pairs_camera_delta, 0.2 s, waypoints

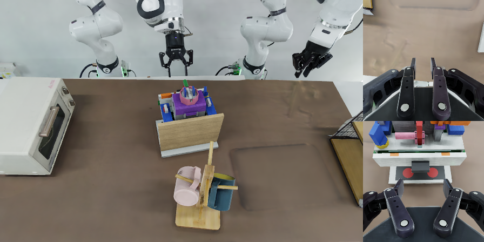R -15 -194 958, 9 97 20, -98 12 -14, 67. L 443 -175 835, -2 58 81, -99 9 -9, 28. Camera 884, 2 -58 -81

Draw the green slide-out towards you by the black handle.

R: position x=+7 y=+18 z=-1 rotation rx=-2.0 ry=+0.1 rz=-2.5 grip=+1 | L: position x=+0 y=+0 z=+0 grip=-1
